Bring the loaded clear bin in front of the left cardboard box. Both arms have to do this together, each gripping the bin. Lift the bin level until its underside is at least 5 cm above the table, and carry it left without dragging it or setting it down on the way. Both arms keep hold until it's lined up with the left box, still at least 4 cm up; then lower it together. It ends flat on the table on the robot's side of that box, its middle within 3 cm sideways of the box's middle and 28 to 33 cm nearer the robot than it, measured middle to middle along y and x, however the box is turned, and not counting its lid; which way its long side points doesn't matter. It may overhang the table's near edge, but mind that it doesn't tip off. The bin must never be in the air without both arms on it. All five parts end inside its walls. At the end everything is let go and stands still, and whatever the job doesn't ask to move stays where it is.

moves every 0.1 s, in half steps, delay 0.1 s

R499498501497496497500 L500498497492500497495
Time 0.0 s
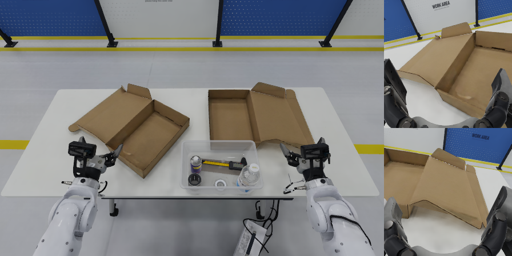C554 R591646342497502600598483504120e596639199 L422644341507503600598521492120e413637200

R497498503493492493500 L499496496480500494495
R499494504490486484492 L500486494472500494492
R499490507489482477492 L500484494468498493495
R500490506492480474490 L501482496465500493492
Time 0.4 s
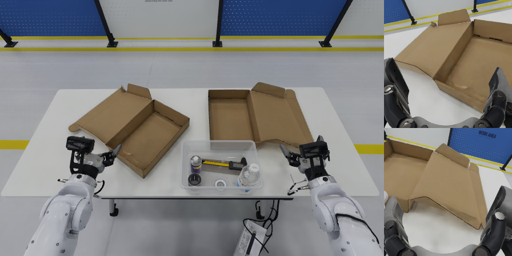C554 R591646342490508599596476512115e600637200 L421645340507520598598515490112e411636200

R499490504493480473494 L501482496465500493495
R499496504492480472493 L500480497465500495492
R500496506492478472495 L501482499465500495495
R500498506493478473493 L500480500466502497492
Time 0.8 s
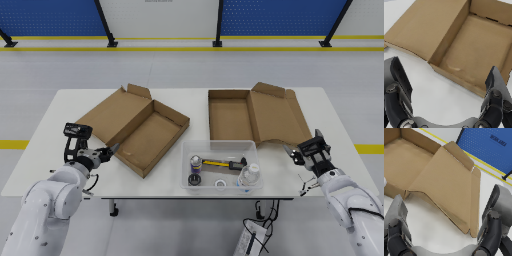C554 R590645343476518595585458530105e611630203 L422643339508549587599505487102e406634209

R501498504495480472495 L500484500465502498494
R499500501495478469493 L497488500463502497492
R499498501495476469495 L500490500463502497495
R500498503496476470492 L499490501463502500493
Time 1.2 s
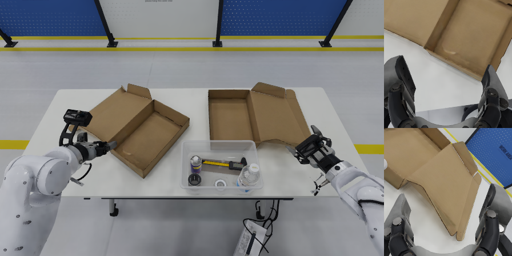C554 R589645344467527590571444543098e618624207 L422642338511569572599500485094e402630221

R500498503498476472495 L500490500462504498495e461444574
R500500503499476470493 L499492501463504497492e458436569
R500500503498474469495 L492496500465502501494
R500500503498474469492 L497498500463504500492
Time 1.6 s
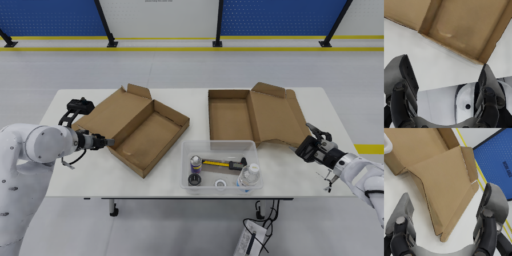C554 R589644344458536583549432554090e624617212 L422641337514585550598493484085e395619235

R501498504500474469495 L496496499465504501495e447384555
R491502503500474472493 L487496498466504502492
R486504503500474472495 L490498498467504501494
R479502504503472472492 L492498500467502501492
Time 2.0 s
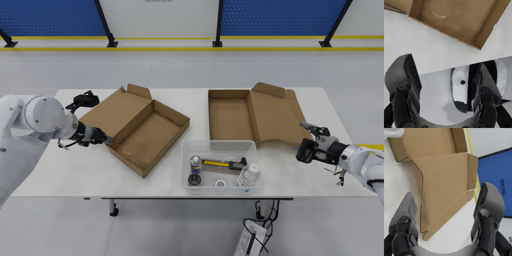C554 R587644344452546575522424561082e628611218 L423640336518595527598487482076e388600246

R479502504503472472495 L490498498469502502495
R476504504502472473493 L487498498472498502492
R474502505502472473495 L489498500472494502495
R473502507505472473492 L492498500473492501492
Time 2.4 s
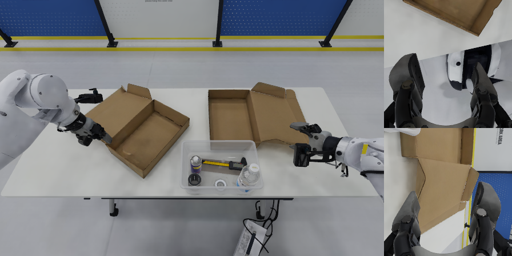C554 R583645344448555565493421561073e628607225 L423640335519598505597482485067e389583256

R470502507506472475495 L490496501476490501495
R467504504505470476493 L489498500477488500492
R467504504505470476495 L489498500477488500495
R467504507505470476492 L493500499479486498492
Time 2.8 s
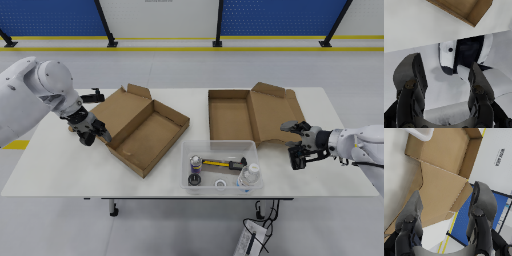C554 R577646345446563556466423554065e627605232 L424639335522597489597478495058e396570264

R465504507505470476495 L499502499480484500494
R465504507507470476493 L510504493483484500492
R463504505507468476495 L517504489484484498495
R462506504506468477492 L527506488490482496492
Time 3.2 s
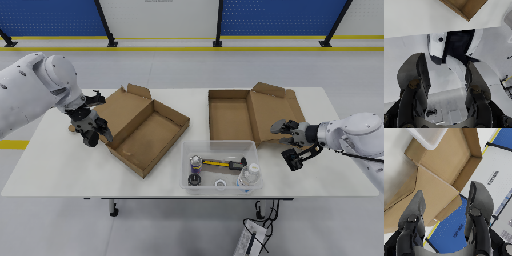C554 R570647346447570547442429540057e625603240 L426640333526594478596475508049e403563270

R462504504506468477495 L530508488494480497495
R463506505506468477493 L540506483499480496492
R462504507506468477495 L544506482499480496495
R460506505507468479500e483470542 L550506482500478494500e480484483
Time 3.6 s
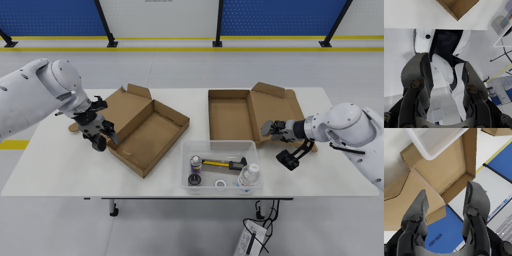C554 R563649346449577539424439521049e622601248 L433641331532593480593473524040e402562269

R459506504507468479500e484464541 L553508482500478494500e480484480
R462510504506468477500 L550508477500478497500
R459508504506466480500 L553510477500476497500
R460508505506466480500 L560508478501476496500
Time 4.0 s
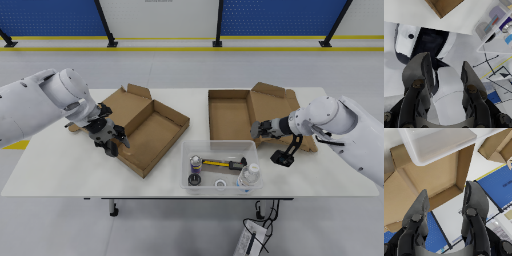C554 R554650347453583531413451499047e618596256 L443643328537592486587471540039e398560265

R460508505507468479500e471464542 L563510475501476496500
R456506507507466482500e471458542 L565512472500476494500
R460508505507466479500 L568512473500474494500
R460512505507466479500 L571512473501474496500
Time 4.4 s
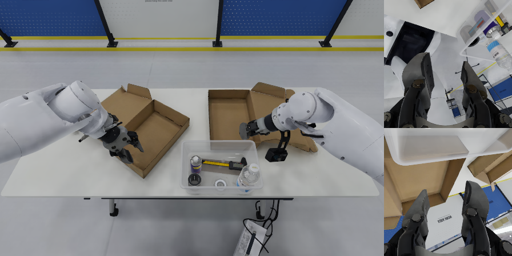C554 R545651348457587525411463474047e611590264 L455645324542591496576468556039e393563261

R456510504507466482500 L572512471500474497500
R476506504503480489500e476466524 L546508478500486497500
R476506504503482489500e474460525 L544508479500486497500e503494503
R476508507506474483500 L555512482501474499500e507490507
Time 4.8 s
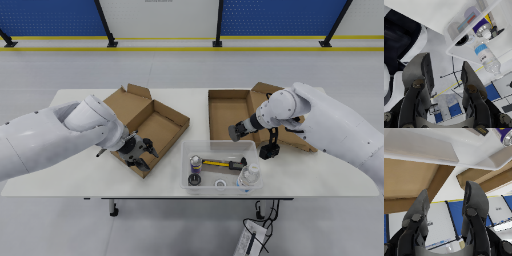C554 R538653348462590520414474456047e604586270 L467647320544590503565466568039e391567260

R475506503506478489500 L544510476499484501500
R476506504504480490500 L546510475500484500500
R469510505504474487500e457466525 L557514481503474500500
R467506504504478490500e460460522 L553512474500484500500e520492517
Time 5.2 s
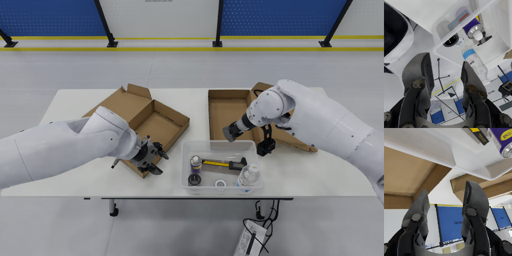C554 R532654349466593517422482441047e598583274 L476649318543590512552464577039e393566261

R480508508507480487500 L551512475499484501500e525492523
R474510505506476486500 L557514481501474501500
R467508501504478490500 L555514474500482500500
R472506505504478490500e456472515 L554514472499482501500
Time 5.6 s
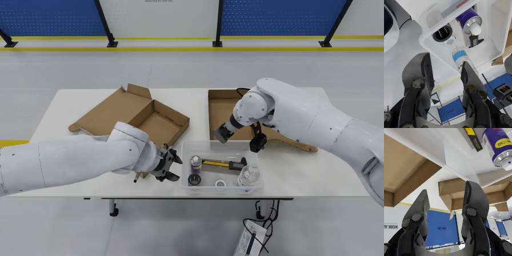C554 R525656350471594515432491427047e590578278 L488651314540590519540464584039e398566266

R470508507506476489500e447468515 L562514478499474501500
R473506507506478489500 L563514472499480501500
R474508505506478492500 L558516474499478501500
R467510507507474493500 L563518475499474501500e555536533
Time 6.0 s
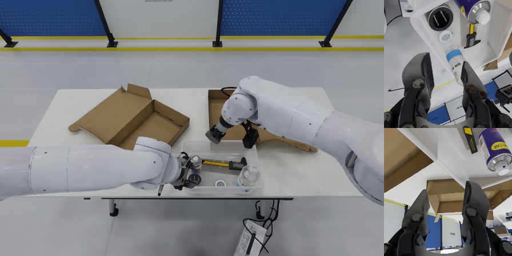C554 R519657350474596514445497417047e580574281 L499654311535590526524464590039e407568273

R466510502507478496500e453480507 L561516474499478501500e553538529
R469512502507478496500e455476505 L563516475499476501500
R480508508509478492500 L560516481499476501500
R476508507507480496500 L555516479499480501500
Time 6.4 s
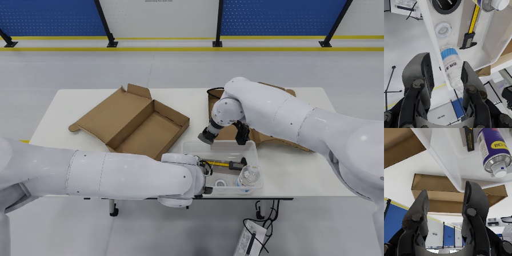C554 R511659351475596514460503408047e572572282 L511657306529590532507465593039e418574278

R483506503504488499500 L533510490499486501500
R487508501503492497500e475482500 L526508492497490500500e528524506
R487506501504492499500e469476500 L524508496500486500500e528526506
R493504504506492494500 L528508492499488499500
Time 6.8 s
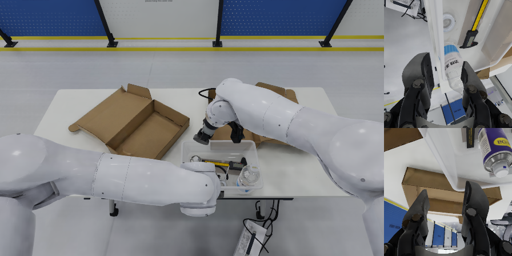C554 R506660351474595515468506405047e567571282 L518659304524591534497465594039e427578281

R497504503504494496500 L523508492497492500500
R489504500501494499500 L516506496499492501500
R493504501501496499500e476486498 L516506496500492500500
R494504500501496499500e472480497 L514504497500494500500
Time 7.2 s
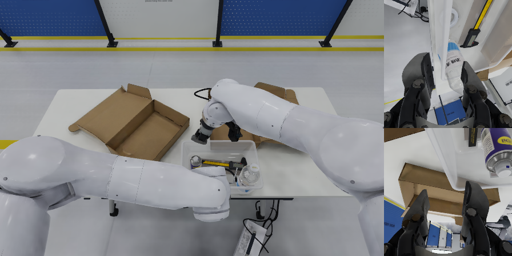C554 R504660351474595516473508404047e564569282 L522660303522591535491466594039e433581282

R501502504504494496500 L513506496499494501500
R501502504503496497500 L513504496499492501500
L509504497
Re484490498 L504502499
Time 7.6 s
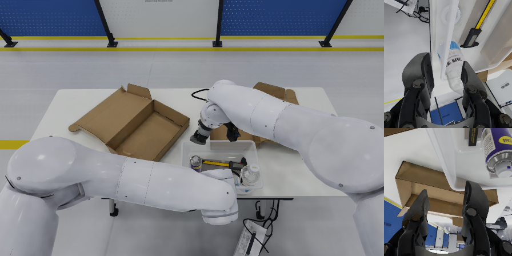C554 R504661351475595516476510404047e560567282 L524661302520591536487466593039e436582283

Re486490497
R506500503
R503500503
hold
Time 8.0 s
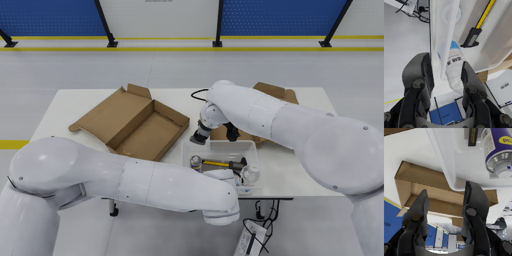C554 R503661351475595516476510403047e558566281 L525661302520591536487466593039e437582283

hold
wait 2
R503526503500498500500 L497524508
R507546504 L494544514500498503500
R507548501500498500500 L493544513500496506500
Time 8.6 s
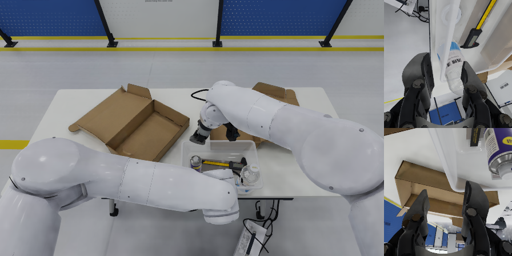C554 R503663352474595516477510403047e557567281 L525664303520591536486466593039e437583282

R504538501 L497534511
R501532504e476518498 L497530511
R503530503e473516495 L496528510
R508524506 L499522507
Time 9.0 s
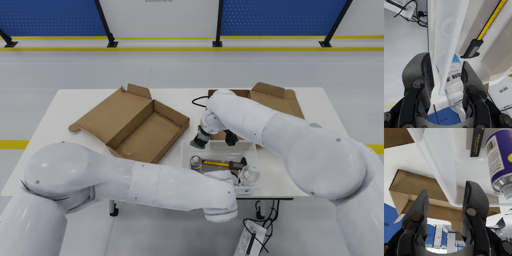C554 R503672352474595516478510403047e555573281 L524671306518592536486466593039e439587282

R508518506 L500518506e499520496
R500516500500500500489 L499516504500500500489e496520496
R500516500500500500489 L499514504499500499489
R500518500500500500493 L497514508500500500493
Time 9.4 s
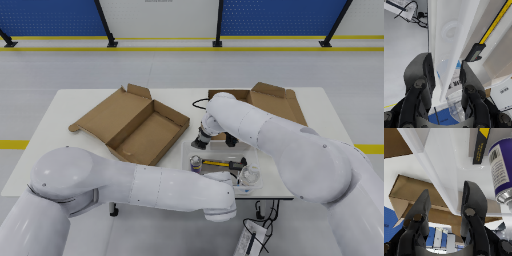C554 R504674353474595516477510403041e553575281 L524674306518592536486466593032e439590281

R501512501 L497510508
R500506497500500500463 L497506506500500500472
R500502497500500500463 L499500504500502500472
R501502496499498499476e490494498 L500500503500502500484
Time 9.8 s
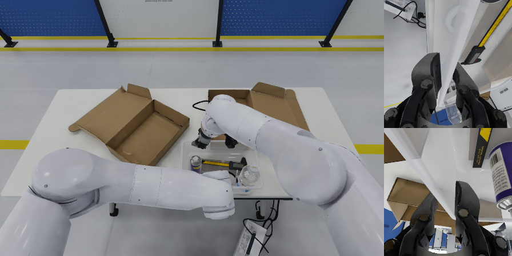C554 R504676352474595516477510403017e552577281 L524676307518592536486466593012e439591281

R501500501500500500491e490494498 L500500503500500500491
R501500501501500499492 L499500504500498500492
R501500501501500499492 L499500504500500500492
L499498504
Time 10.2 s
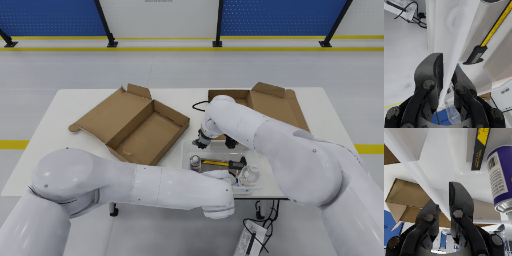C554 R504677352475595516478510403008e551577281 L524676307518592535486467593008e439591281

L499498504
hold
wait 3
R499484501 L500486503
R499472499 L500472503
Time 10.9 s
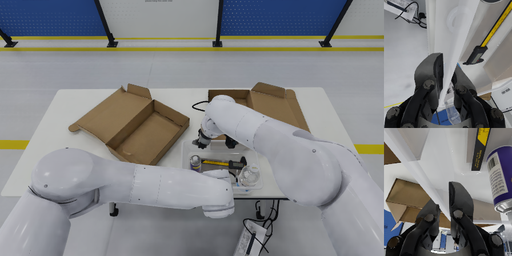C554 R504676352475596516478511403008e551575281 L524676307518592535487467594008e439590281

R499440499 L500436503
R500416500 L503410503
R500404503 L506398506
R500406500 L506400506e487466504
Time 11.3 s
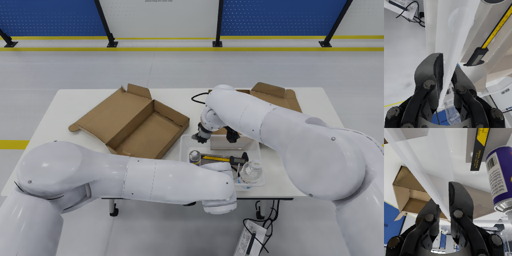C554 R504664352475596516478511403008e553566281 L523664307517592534486468594008e437585282

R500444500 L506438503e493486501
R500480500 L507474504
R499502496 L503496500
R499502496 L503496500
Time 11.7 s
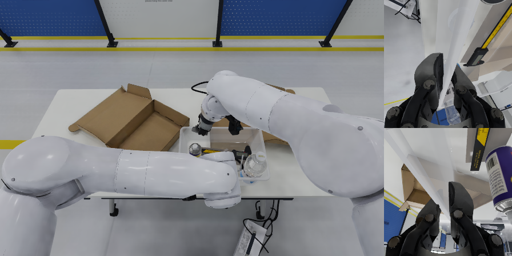C554 R505654353476596517478511403008e554559280 L523654308517592535486467594008e435581282

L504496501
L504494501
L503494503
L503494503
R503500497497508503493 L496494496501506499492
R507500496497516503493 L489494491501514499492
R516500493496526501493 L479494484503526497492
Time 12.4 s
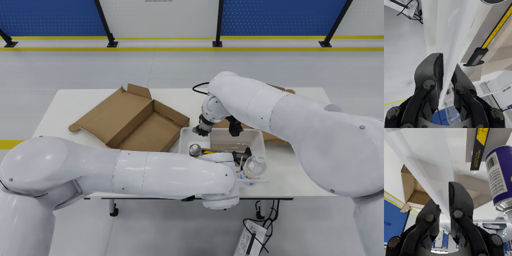C554 R505655352475596516474510404008e555558280 L522655306518592534490468594008e433581282

R520498489493532501493 L471494478503532497492
R521498485493534501493 L468494476501534499492
R521498485494534503493 L468494478501536499492
R523498483494534503493 L468494481501536499492
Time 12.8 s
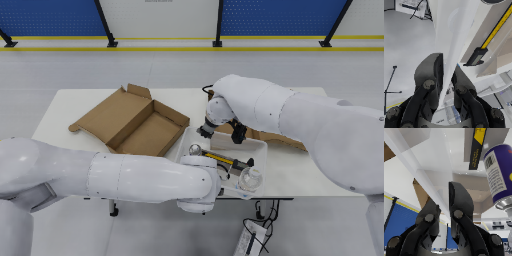C554 R510655350479596518453506412008e558555279 L516655302526592529512468594008e423579280

R523498480494534503493 L468494481501534499492
R521496479494534503493 L468494484501534499492
R521496476496534504493e535484496 L466494485501534499492
R520496475496534504493e537486495 L466494488501534499492
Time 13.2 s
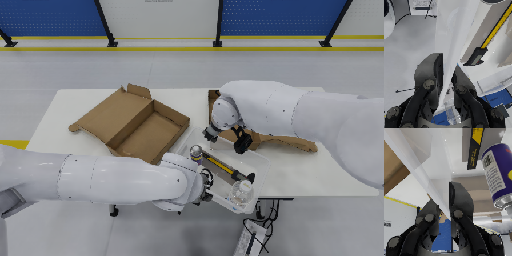C554 R515655346482596520430502429008e564551278 L508654298533592520538467587008e411576275

R519496473494534506493 L466494488501534499492e454502473
R514496475496532504493 L465494493501534499492e456504473
R516496473496534504493 L468496495500534497492
R514496472497534506493 L466496497500534497492
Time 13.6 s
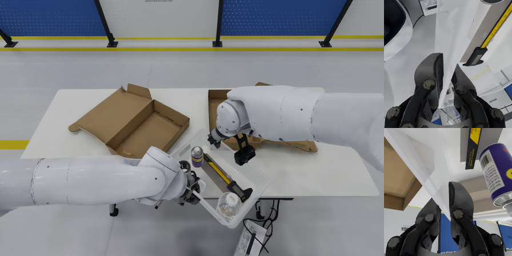C554 R519655340484597520416498446008e569548277 L501654296537592512557467576008e403576271

R512496472499534507493 L463496500501534499492
R507494470499534507493 L463496502499534499492
R506494469497534506493 L465494504499534499492e483474486
R502494470499534507493 L465494507500532497492e487464490
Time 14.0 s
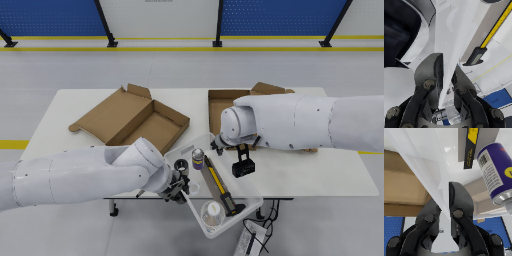C554 R522655334486597521405493469008e575546276 L493654296539592502575467558008e397575266

R498494469499534507493 L459496507500534500492
R495494466499532507493 L459498509500534500492
R492494466501532507492 L459498509500534500492
R486494466501534507492e530514499 L457498511499532499492e508454503
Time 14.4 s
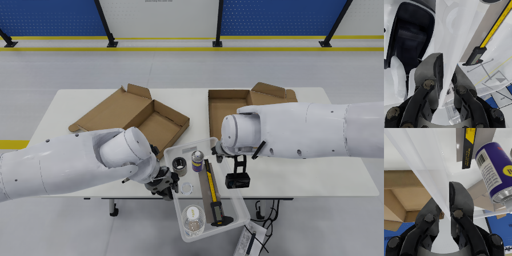C554 R522655326488597523401489494009e580546275 L484654297538592492587467537008e396569265

R483496466500534508492 L457498511497534500492e514452506
R478496466500532508492 L455498514500534503492
R476494464501532507492e496498501 L456500515499534501492
R471496464503534509492e480488500 L455502516499534501492
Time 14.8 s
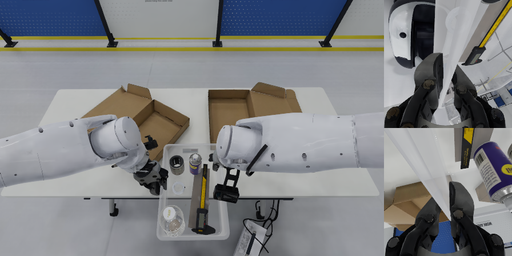C554 R519655318490596525403485520009e584549275 L476654300536592483593467514009e398562265

R469494469504532507492 L455500519500534500492
R465494467506532506492 L455500516500534500492
R462494467506532506492 L453500518499532501492
R457496467504532507491 L453500518499532501492
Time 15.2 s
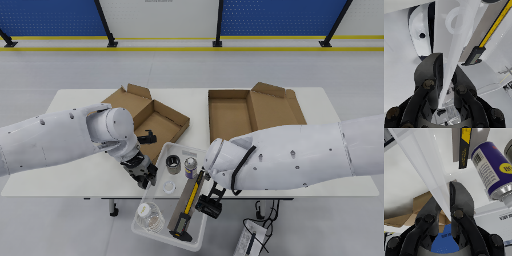C554 R513655310493596528412481543010e579547276 L466654303530592474594466489009e401559267

R454496470506534506491e452494505 L455500519499532501492
R449496468506534506491 L455502519499534501492
R449496468507534507491 L455502519499534501492
R445496470507534507491 L456502518499532501492
